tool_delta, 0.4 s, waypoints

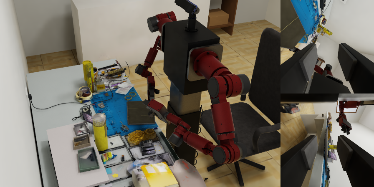R 79 1265 1807, 5 0 -100, 0 -100 0, 34. L 41 1084 1477, -66 8 75, -44 -85 -30, 36. Camera 1276, 0 56 83, 100 0 0

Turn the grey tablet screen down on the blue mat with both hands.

done
